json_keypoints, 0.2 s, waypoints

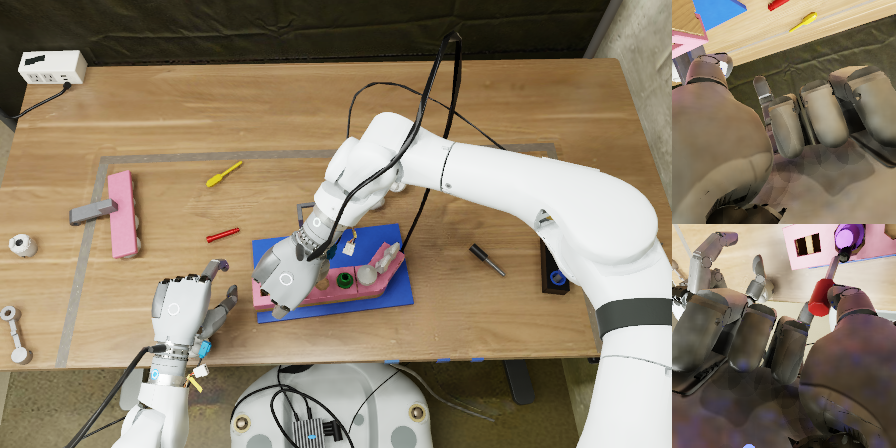R 390 58 152, 28 14 -95, 52 -86 2, 16, tips -60 -152 225, -58 -178 226, -31 -146 129, -10 -149 126, 9 -156 117. L 438 176 109, 61 -28 -74, 79 26 55, 27, tips -51 146 218, -50 183 219, -20 149 122, 1 151 118, 20 157 110. Camera 107 0 1036, 42 -2 -91, -6 -100 0
{"right": {"points": [356.5, 41.3, 266.0, 380.4, 73.8, 151.5, 399.2, 42.6, 152.4], "thumb": [-60.1, -151.8, 224.8], "index": [-57.7, -177.7, 226.3], "middle": [-30.6, -146.3, 129.1], "ring": [-9.9, -148.8, 125.7], "little": [9.3, -155.6, 117.4]}, "left": {"points": [365.2, 209.9, 198.5, 456.8, 182.6, 122.1, 419.1, 170.2, 96.1], "thumb": [-50.7, 145.9, 217.7], "index": [-49.8, 183.1, 219.1], "middle": [-19.9, 149.5, 121.6], "ring": [0.9, 151.3, 118.0], "little": [20.1, 157.3, 109.8]}}

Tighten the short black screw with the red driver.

{"right": {"points": [356.3, 35.3, 266.2, 386.9, 57.1, 151.8, 397.0, 39.9, 153.0], "thumb": [-60.2, -151.7, 224.9], "index": [-57.6, -177.5, 226.2], "ring": [-10.0, -148.9, 125.6]}, "left": {"points": [365.3, 210.0, 198.3, 457.9, 183.0, 122.6, 418.0, 169.9, 95.1], "thumb": [-50.6, 146.6, 217.5], "index": [-49.7, 182.8, 219.1]}}
